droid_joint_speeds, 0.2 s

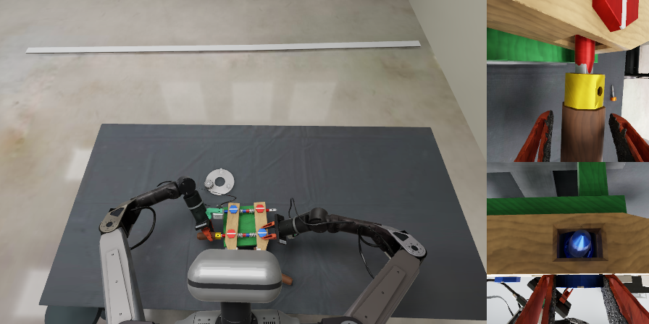R joints 19 129 -56 -1 -36 151, 347 -91 141, -1 77 -64, -100 -1 0, 32. L joints -24 152 -92 -28 82 28, 347 121 114, -60 -35 -72, -77 0 63, 42. Camera 52 -24 1212, 50 1 -87, -1 -100 -2

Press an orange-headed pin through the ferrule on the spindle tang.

[0.00, 0.00, 0.00, 0.00, 0.00, 0.00, 1.00, -0.01, 0.00, -0.01, -0.01, 0.00, 0.00, 0.57]
